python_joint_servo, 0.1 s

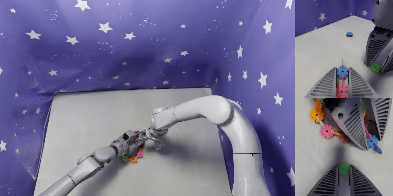R joints 54 -4 -136 -97 83 -43 14, 404 -15 15, 0 0 -100, 99 11 0, 29. L joints 50 62 37 -122 -45 28 -1, 459 69 21, 52 -56 -64, -73 -68 0, 31. Camera 20 60 1281, 47 -3 -88, -5 -100 0
right.servo_j([0.946, -0.072, -2.376, -1.689, 1.449, -0.746, 0.245])
right.gripper.move(0.029)
left.servo_j([0.877, 1.088, 0.640, -2.133, -0.792, 0.493, -0.019])
left.gripper.move(0.031)

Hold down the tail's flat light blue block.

right.servo_j([0.962, -0.081, -2.374, -1.704, 1.450, -0.747, 0.250])
right.gripper.move(0.027)
left.gripper.move(0.028)
